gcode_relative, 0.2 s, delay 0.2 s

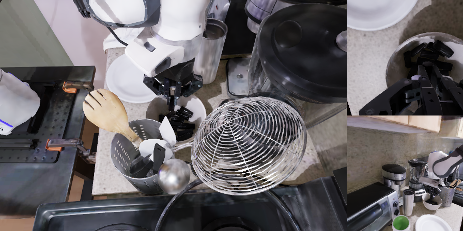R 496 -62 112, -5 -2 -100, 100 -6 -5, 12. Camera 498 -343 546, 0 48 -88, 100 -2 -1

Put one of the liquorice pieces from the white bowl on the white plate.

G91 G1 X-8.6 Y23.7 Z2.6 A-0.1 B-0.4 C0.0 S0.2
